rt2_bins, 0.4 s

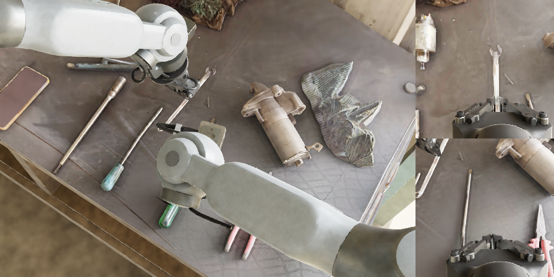R 488 24 45, 34 7 -94, 19 -98 0, 6. L 638 165 49, 26 -2 -97, -11 -99 0, 8. Camera 143 -148 956, 41 22 -88, 47 -88 0

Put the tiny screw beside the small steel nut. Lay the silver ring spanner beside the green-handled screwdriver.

0 128 97 128 129 128 130 255 97 107 129 129 128 132 255
